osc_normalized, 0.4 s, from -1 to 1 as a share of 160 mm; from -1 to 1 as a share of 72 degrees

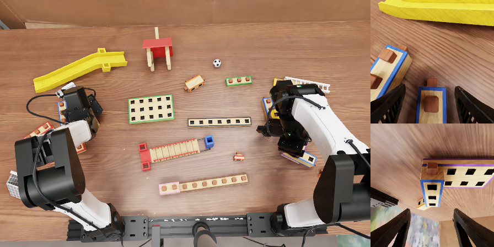R 218 -312 101, -25 -43 -87, 87 -49 -1, 53. L 403 394 28, 58 40 -71, 57 -82 0, 65. Camera 27 32 872, 34 0 -94, -2 -100 -1

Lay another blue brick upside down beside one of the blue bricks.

[0.000, 0.000, 0.000, 0.000, 0.000, 0.000, -0.19, 0.003, 0.002, 0.006, -0.001, -0.001, -0.003, 1.00]
